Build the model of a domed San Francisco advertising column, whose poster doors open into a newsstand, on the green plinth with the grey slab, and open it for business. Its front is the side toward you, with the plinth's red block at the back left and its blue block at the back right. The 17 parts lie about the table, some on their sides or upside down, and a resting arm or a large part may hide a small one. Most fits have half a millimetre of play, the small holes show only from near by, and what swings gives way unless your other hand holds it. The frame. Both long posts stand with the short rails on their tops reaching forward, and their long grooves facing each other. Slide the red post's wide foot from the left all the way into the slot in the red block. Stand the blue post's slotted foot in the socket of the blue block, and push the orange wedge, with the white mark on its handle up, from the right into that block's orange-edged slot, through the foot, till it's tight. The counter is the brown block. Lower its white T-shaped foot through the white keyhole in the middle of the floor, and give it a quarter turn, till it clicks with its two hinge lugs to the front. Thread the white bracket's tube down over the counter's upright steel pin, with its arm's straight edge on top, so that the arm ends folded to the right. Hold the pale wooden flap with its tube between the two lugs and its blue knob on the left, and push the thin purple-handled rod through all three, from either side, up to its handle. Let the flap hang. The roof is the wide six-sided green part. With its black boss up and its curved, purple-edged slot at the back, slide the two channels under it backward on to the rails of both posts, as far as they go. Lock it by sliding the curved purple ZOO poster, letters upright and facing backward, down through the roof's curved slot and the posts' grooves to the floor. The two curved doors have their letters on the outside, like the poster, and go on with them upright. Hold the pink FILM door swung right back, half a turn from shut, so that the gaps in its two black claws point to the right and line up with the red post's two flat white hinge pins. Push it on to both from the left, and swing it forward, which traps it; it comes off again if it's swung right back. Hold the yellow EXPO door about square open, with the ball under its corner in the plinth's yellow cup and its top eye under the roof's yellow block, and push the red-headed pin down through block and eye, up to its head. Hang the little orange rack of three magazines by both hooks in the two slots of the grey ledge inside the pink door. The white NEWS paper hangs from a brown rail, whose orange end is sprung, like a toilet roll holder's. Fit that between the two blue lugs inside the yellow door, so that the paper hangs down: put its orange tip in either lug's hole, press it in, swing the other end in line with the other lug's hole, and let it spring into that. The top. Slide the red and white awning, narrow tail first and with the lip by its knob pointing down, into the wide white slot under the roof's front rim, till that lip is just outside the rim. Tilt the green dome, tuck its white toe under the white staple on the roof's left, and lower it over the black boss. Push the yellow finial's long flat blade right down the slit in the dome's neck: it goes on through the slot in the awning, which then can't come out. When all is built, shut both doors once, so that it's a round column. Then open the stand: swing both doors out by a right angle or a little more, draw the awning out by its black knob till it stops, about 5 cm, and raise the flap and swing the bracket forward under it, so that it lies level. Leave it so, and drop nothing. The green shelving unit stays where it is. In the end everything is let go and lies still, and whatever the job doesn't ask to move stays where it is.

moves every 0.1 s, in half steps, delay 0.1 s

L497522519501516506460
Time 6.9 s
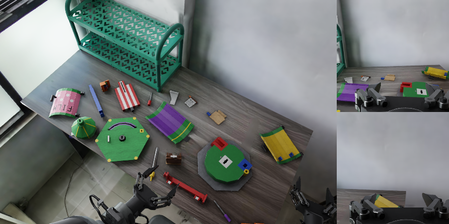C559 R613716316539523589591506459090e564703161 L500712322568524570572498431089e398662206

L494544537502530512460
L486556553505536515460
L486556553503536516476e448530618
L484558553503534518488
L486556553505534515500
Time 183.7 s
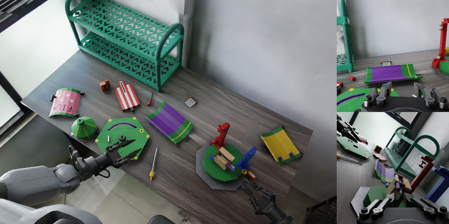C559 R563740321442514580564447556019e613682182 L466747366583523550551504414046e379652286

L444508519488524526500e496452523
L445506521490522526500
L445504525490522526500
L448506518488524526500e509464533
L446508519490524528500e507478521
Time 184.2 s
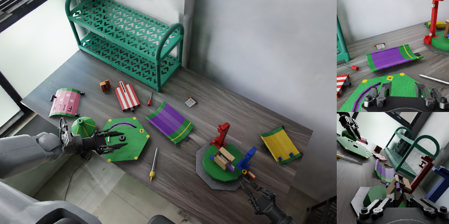C559 R563740321442514580564447556019e613682182 L454749370584547527528504404046e380639296

L466504516496512515500
L470500517496510513500
Re493508495 L469506507492514515500
Re493508495 L466500518495514517500
L480500513497506509500
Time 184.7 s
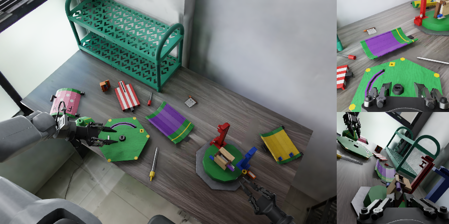C559 R563740321442514580564447556019e613682182 L447749373579559514516502401046e381638299

L483502509497506507500
L482506501495508509500
L483502509497506509500
L483502507497506507500
L485502506497506507500
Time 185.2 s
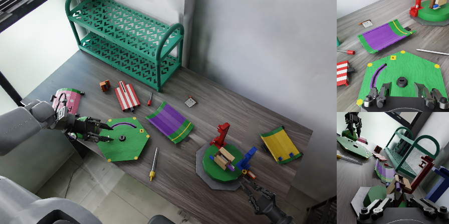C559 R563740321442514580564447556019e612683182 L442749375575566506508500400046e382640300

L483504507497506507500
L489502506497504505500
L494502503
hold
L497504496
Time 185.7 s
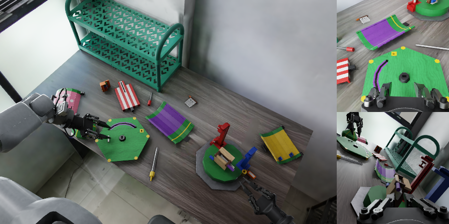C559 R563740321442514580564447556019e612683182 L440749376573569502505499400046e382643300

L497504496
L497504496
L497504496
L499504496
L499502496
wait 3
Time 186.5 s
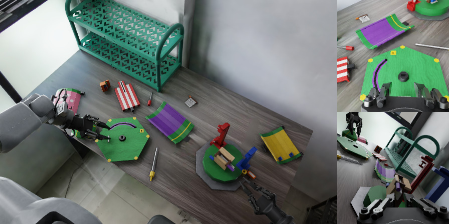C559 R563740321442514580564447556019e612683182 L440750376573569502505498400046e382644300

hold
L518516499
L530530499
L538532498
L531524501500498500500
L519514503
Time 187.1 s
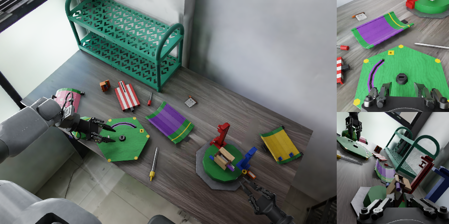C559 R563740321442514580564447556019e612683182 L445756375572569503506498400046e383650298

L516512499
L514514500
L514512502
L511512502
L511510502
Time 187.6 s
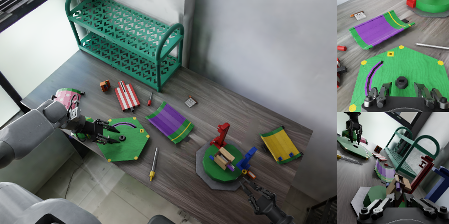C559 R563740321442514580564447556019e612683182 L449758375572569503505498400046e385654298

L510512500
L511510502
L504506501
hold
hold
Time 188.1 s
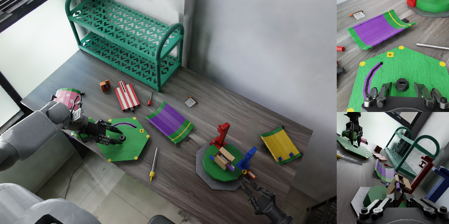C559 R563740321442514580564447556019e612683182 L451760375572569503505498400046e385656298

hold
L500502500500498500460
L500502500500500500460
L500502498500500500466
L500500500500500500475
L502502500500500500475
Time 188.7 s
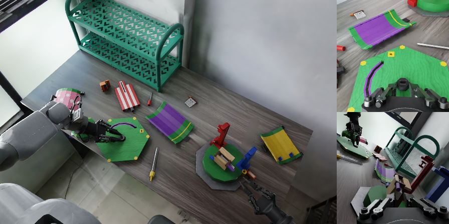C559 R563740321442514580564447556019e612683182 L450760376572569503506498400026e385655298

L502502498500500500475
L502500500
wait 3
L500462500
L500422500
L501438504
L506480497
L502504489
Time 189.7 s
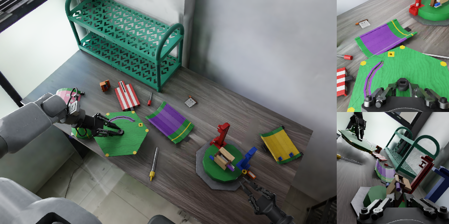C559 R563740321442514580564447556019e612683182 L450750377572569504506499400026e383645300

hold
hold
hold
R518498501493498505500 L512490472497504496490
R536498500487494510500 L519482444497508492490
R554494506485494510500 L523480429497512492490
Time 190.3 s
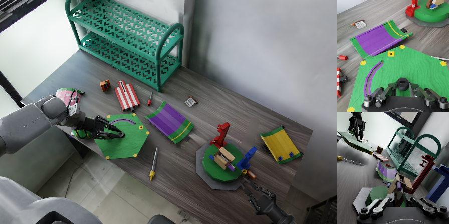C559 R565740321439515578565453560019e613682183 L452748371574567501504497400026e383639302

R539498506491498506500 L514490449495508497490
R535498504491496508500 L516492447495510497490
R534500499486494512500 L525484439497510492490
R546496507485496510500 L524484425495514495490
R529496505491496506500e498506514 L513494443493510497490
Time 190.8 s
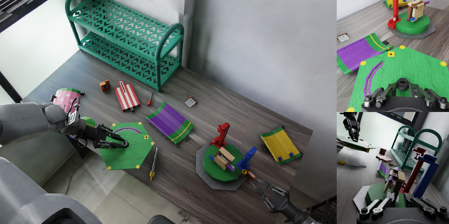C559 R575739321434518573566466568019e616680188 L458744357578562493495495400026e388622311

R529498505491496508500e497510517 L525488455495510497490
R531496505488496512500 L542476461499512492490
R542496507486496512500 L553470449496516490490e492498491
R530492509491498508500 L533482466497510494490e487506484
R530496509491496508500 L543478479499512492490
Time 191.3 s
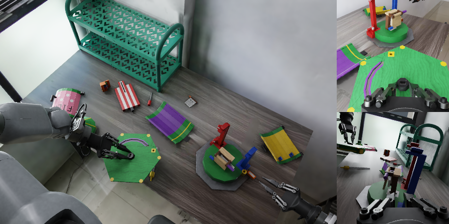C559 R581738321430520568565478573019e616680193 L465740347579559484486492401026e389618313

R531496503488494512500 L555474479499516494490
R544496509486496512500 L570466481500518490490
R530496507491498508500 L546476486501512494490
R530496509491496508500 L547478488501510494490
R535496504486494512500 L555474479499518496490
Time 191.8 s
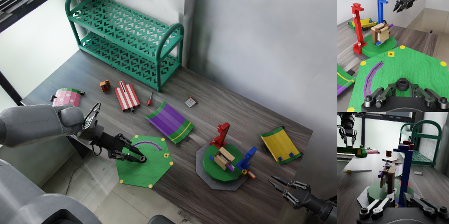C559 R589737321424520562562494578019e617680201 L477735341578556472472492404026e385627307

R548494510486496512500 L572462480501518492490
R534494511491498508500 L555466499505510491490e497560480
R514496510 L550470494505512495490
R501498504 L555476479502518500490
L573466476503520495490
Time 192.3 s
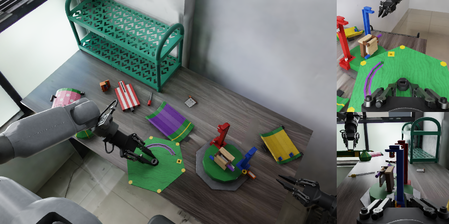C559 R596736323422520559560503580019e617679209 L490729336575554461459493409026e384646300

L551474490503512495490
L546476486504514497490
Re511486504 L554476481504518501490
Re511484504 L571464478506520499490
R504504497 L548474486504514499490
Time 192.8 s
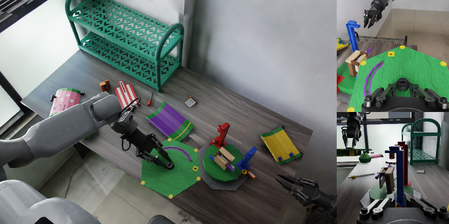C559 R595736323421519559560503580019e618679209 L502724332569555454447495415026e389658302

R506500499 L549476492504514499490
R504500499 L558476493507516503490e547530537
L574466492506518501490e556528548
L546478495504512501490
Re509488503 L546482509504510501490
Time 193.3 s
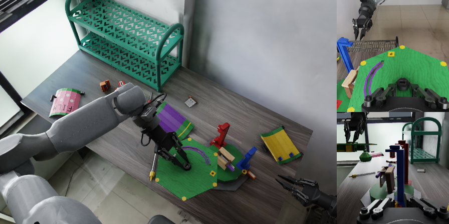C559 R595736323421519559560503580019e619678209 L516718329562558447436497423026e400667311

Re511486502 L554484520507512505490
R504502497 L575472522509514503490e575504561
L545482517505508503490e540480546
L540486522505506505490
L549488529505508507490
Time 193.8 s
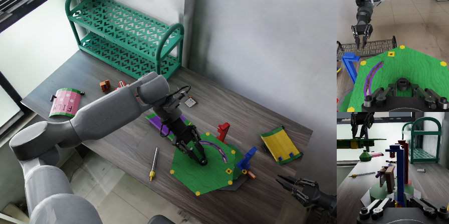C559 R595736323421519559560503580019e620676210 L529714333553564445429497429026e415668322

L561478527507510503490
L553482528507508503490e558472547
L547486527505506503490e548460545
Re507488503 L538490524505506503490
Re509488505 L531492517503506504490
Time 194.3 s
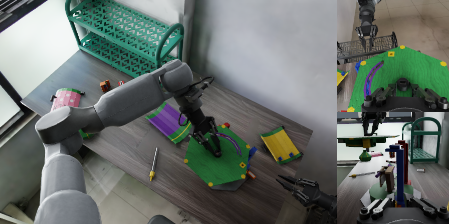C559 R595736323421519559560503580019e620676210 L541710339548568444425499434026e428665331

L525492514
L521496515e516464522
L514502514e507458521
L507504517
L508502515502500502490
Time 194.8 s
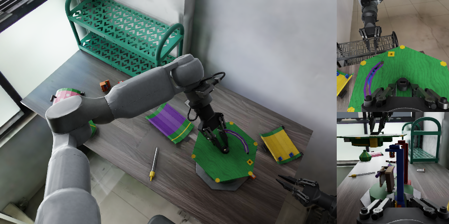C559 R595736323421519559560503580019e621674210 L546710341546569443423498436026e434660336

L512500510
L514500510e510472515
L508502509e505466515
L499500508
Re505492503 L497500507
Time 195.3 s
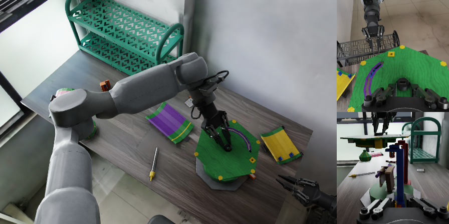C559 R595736323421519559560503580019e621674210 L549711343545569443423498436026e436656338

Re505492503
hold
hold
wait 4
L502504502
L505506503500502500490
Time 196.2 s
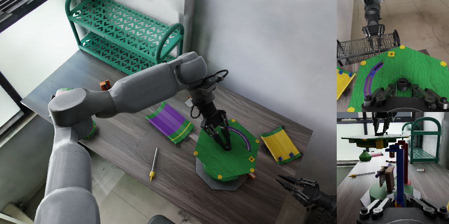C559 R595736323421519559560503580019e621673210 L549711344545569444423498436026e436655339

L504506501
Le505488505
Le501486506
hold
hold
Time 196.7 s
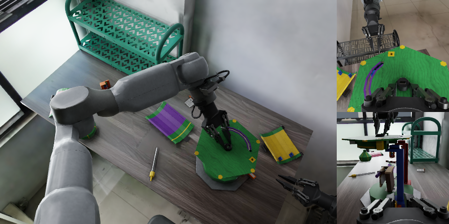C559 R595736323421519559560503580019e621673210 L549711344545569443422498437026e437654339

hold
L498500502
hold
hold
Le501488504
Le501488504
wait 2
